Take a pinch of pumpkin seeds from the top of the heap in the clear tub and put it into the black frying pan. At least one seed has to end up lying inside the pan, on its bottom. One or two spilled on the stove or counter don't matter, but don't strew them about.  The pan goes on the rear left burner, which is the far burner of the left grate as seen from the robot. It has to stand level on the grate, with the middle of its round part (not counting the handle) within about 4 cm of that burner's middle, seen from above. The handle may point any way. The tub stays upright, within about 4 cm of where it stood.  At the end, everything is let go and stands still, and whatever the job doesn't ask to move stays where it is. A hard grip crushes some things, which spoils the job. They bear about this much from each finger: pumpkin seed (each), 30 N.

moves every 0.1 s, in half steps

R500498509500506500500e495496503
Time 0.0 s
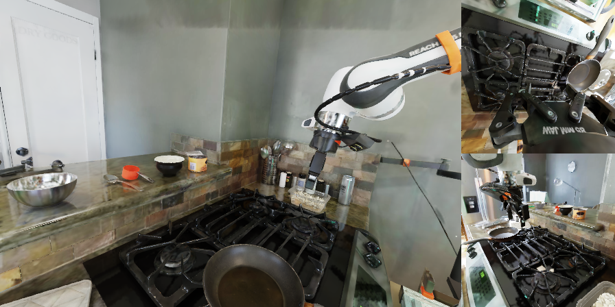C512 R558549379478597490456481412088e649458297

R499496534497520499500e477488511
R499492576494542501500e451478526
R503492630491566500500e417466549
R511496682487588500500e384458577
R524508726484606499500e361458608
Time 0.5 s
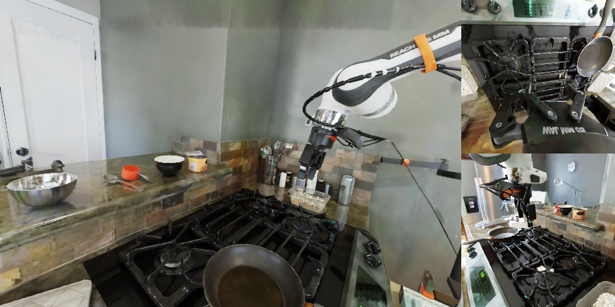C512 R560546395474596494430477433088e642456301

R543524760483620497500e348466639
R533528700487588495500e379478617
R550542711487594495500e382492636
R572552730486606498500e388510653
R608564757488622499500e393528673
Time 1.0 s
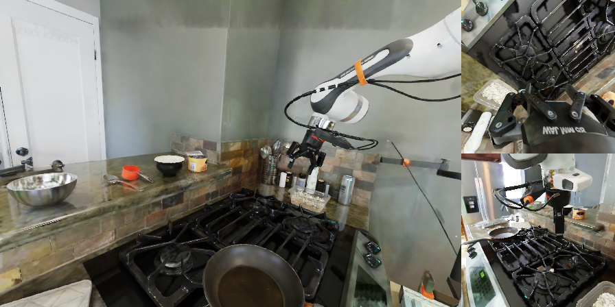C512 R572551433473596504404473492088e622452321

R589556699490590498500e419528640
R601570693490588498500e432542647
R609576687493592499500e443556648
R629580691496598500500e455566649
R636582674496590500500e468572643
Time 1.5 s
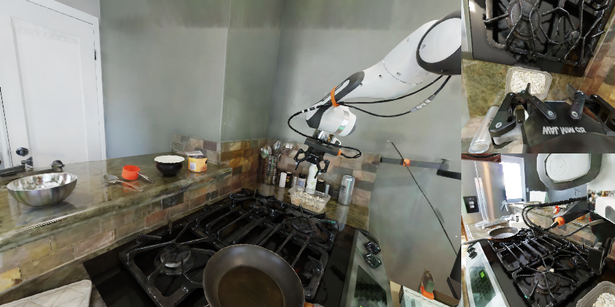C512 R594564466479597514417475550088e612459344

R619576642497574499500e478568622
R582554603498552501500e486554589
R540530567500530500500e492536555
R511508541501516502500
R500496527503508501500
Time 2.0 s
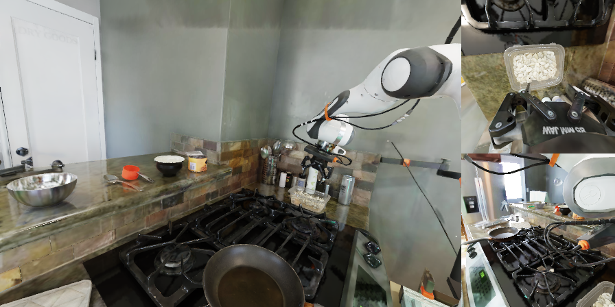C512 R608573479484597516432477570088e609466358

R495492518503506501500
R497494513
R496496511
R498500510
R499502507
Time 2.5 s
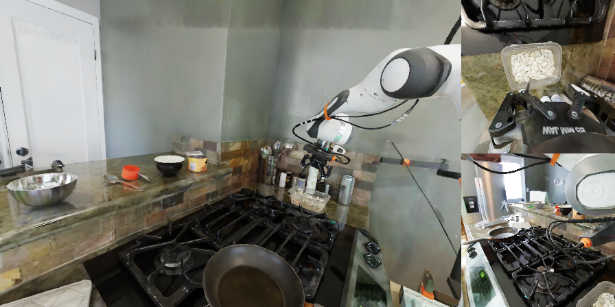C512 R608572481484597518434476571088e609467358

R498502505
R500502504
hold
hold
hold
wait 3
